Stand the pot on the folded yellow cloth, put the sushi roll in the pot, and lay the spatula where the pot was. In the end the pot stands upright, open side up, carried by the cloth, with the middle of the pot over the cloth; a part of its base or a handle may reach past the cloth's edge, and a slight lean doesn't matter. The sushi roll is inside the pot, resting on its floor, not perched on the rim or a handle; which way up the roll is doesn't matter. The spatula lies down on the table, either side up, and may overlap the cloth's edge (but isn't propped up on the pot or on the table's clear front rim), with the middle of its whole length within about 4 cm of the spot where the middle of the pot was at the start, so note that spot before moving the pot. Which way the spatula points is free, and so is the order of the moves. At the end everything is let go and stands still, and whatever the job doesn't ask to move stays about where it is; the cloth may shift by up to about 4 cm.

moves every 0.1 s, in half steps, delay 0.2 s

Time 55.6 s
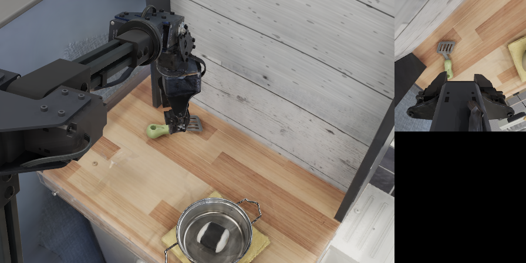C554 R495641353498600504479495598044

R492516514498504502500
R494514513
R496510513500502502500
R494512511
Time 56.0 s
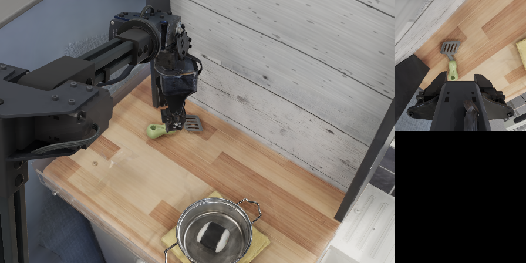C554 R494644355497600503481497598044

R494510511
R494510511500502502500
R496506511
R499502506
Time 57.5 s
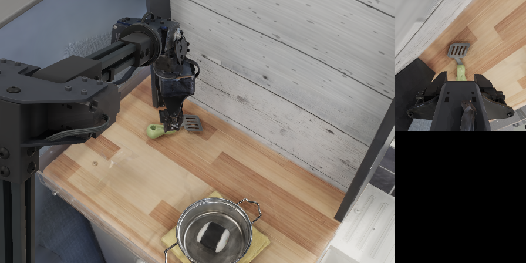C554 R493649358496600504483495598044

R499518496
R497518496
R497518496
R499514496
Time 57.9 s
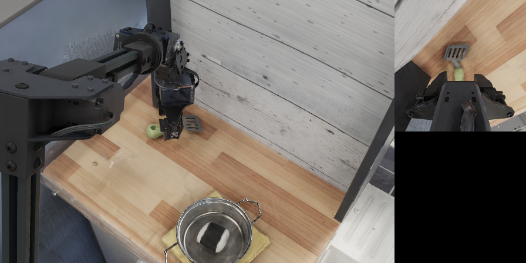C554 R492653358496600503483496599044

R499514496
R499512496
R499508496500498500495
R499504496500498500495
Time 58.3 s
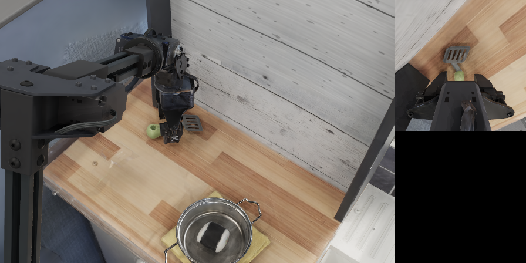C554 R492655358496600503483496598044

R500502498498498500492
R500502498498498500492
R500502498498500500492
R499502496498500500492
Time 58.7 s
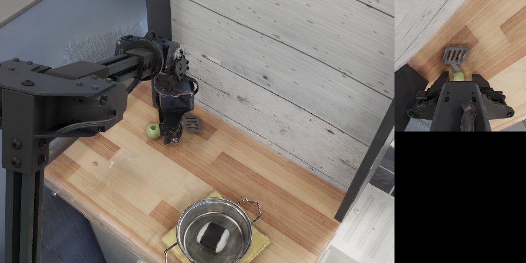C554 R492656358496600503483496599036

R499500496500498500492
R500500500500498500492
R500500498500500500492
R502500500500500500492
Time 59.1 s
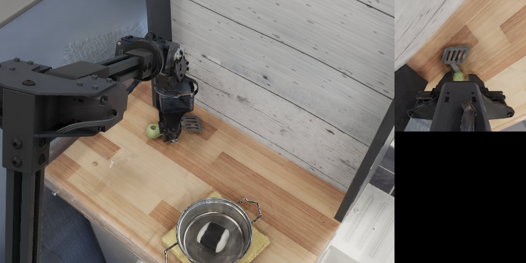C554 R492657357496600503483496599025

R502500500500500500492
R500500500500500500493
R502498500500500500493
R500500500500500500495
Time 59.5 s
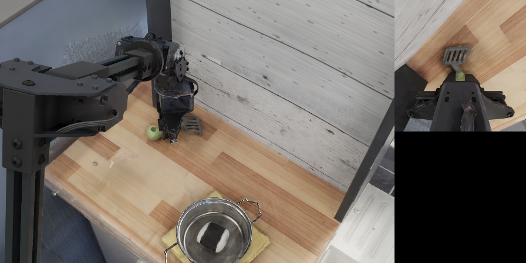C554 R492657357496600503483497599016

R502500500500500500495
R500500500500500500506
hold
hold
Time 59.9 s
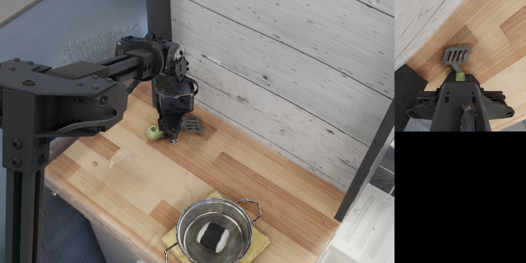C554 R492657357496600503483497599016

hold
R495474497
R493448495
R463438476
R436428460
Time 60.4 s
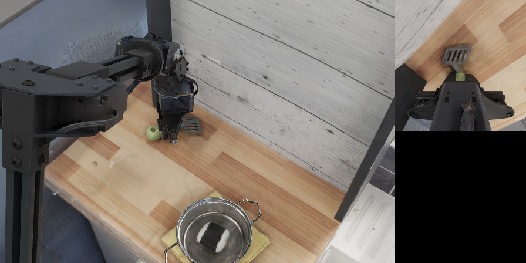C554 R492654356495600501483499599016

R428446460
R433466467
R437476466
R460482481
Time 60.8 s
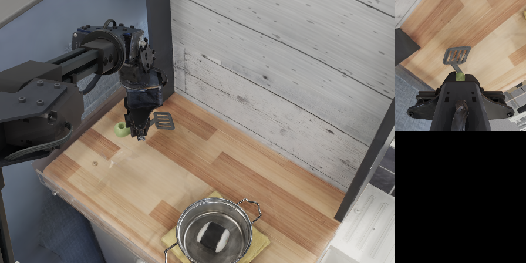C554 R479645348495600501483499598016

R464506494
R459526497
R456532494
R473518497
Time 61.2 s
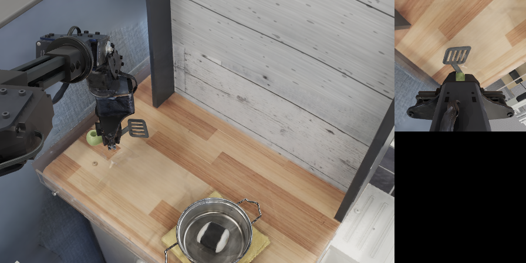C554 R470645346496600502482497598016

R489520498
R496530499
R498532498
R496526499
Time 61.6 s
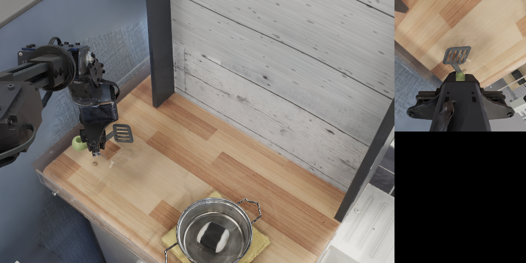C554 R467648346496600504481496598016

R496520499
R498514498
R498512500
R498516498
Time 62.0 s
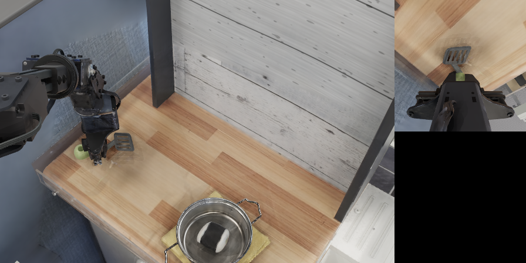C554 R467653345496600503481497598016

R498518498
R498516498
R498510500
R498504500
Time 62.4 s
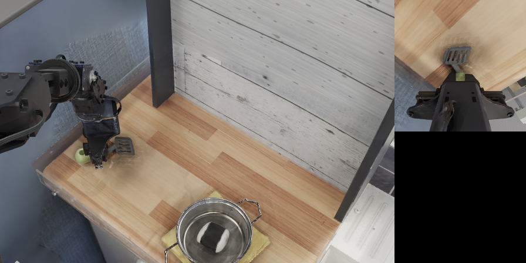C554 R467656345496600503481497598016

hold
hold
R498502500500504500518
R498502498500504500518
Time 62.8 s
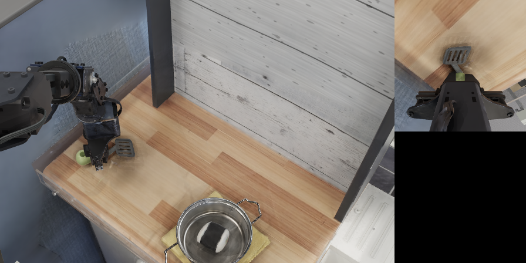C554 R467656345496600503481497598016

R498502500500502500511
hold
hold
hold
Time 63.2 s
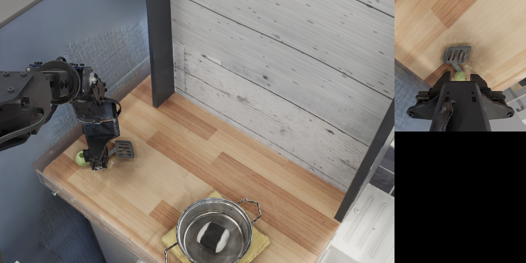C554 R467656345496600503482497598032

hold
R502480502
R504458501
R514430498502500500524
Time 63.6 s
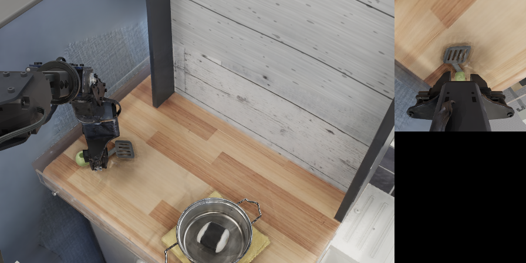C554 R466656345496600502483497598032

R522408498506500497524
R532404494506500497513
R543410488
R544426486
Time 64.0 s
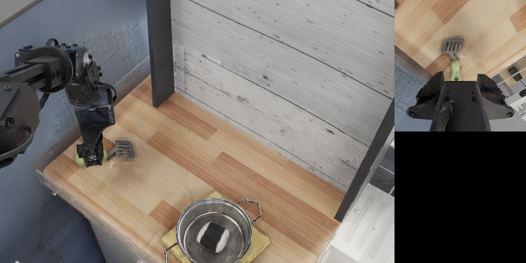C554 R467645343495600500483499599055

R538438485
R523464490
R514482498
R508492499
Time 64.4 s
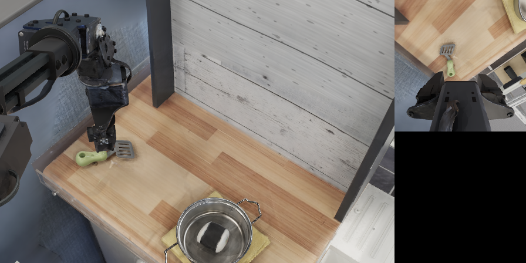C554 R473632340495600501484498599055

R508492499
R508492499
R508492501
R506494499
R504496497
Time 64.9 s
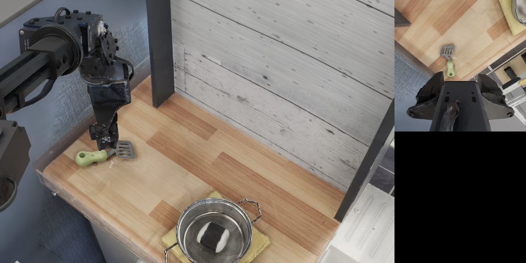C554 R474632340496600502483498599055

R502496500
hold
hold
hold
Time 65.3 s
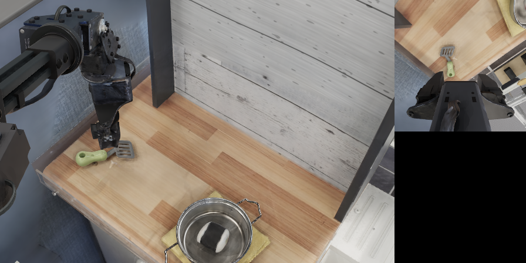C554 R474631340496600502483498599055

hold
hold
hold
hold
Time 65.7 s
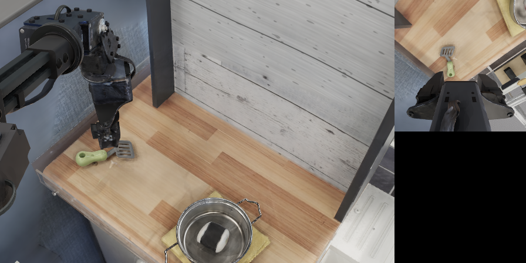C554 R474631340496600502483498599055

hold
hold
hold
hold
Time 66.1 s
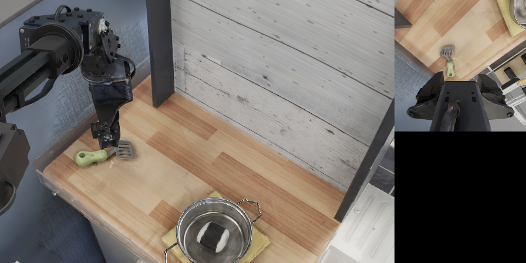C554 R474631340496600502483498599055

hold
hold
hold
hold
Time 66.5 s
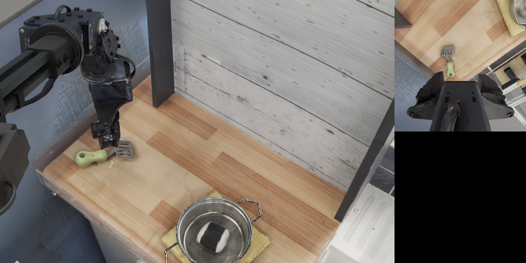C554 R474631340496600502483498599055

done
